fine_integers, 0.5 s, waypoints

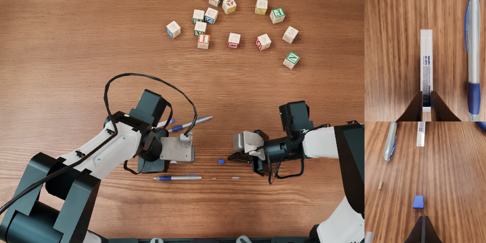R 225 -81 13, -3 83 -56, 100 -1 -7, 1. L 223 89 22, -6 -33 -94, -100 3 5, 10. Camera 30 54 898, 32 -1 -95, -1 -100 0
22500,-8087,1301,-16571,-15802,-8006,134,22253,8869,2165,19889,-20414,2913,1014

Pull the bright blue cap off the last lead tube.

22588,-8055,1523,-16574,-15806,-8006,200,22291,8851,2161,19844,-20345,2980,732
